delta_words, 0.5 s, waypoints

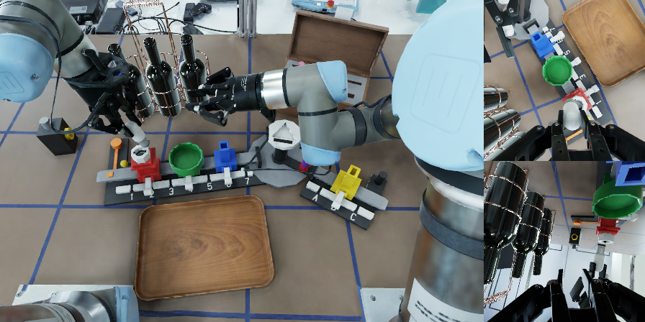R -114 488 475, -93 33 18, -12 19 -97, 32. L -246 508 415, 20 98 0, -37 7 -93, 28. Camera 702, -1 84 54, 100 1 0

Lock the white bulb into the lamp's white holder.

R right 0 tipaway 0 open 1 L left 3 down 7 near 14 ccw 2 tipleft 11 close 28
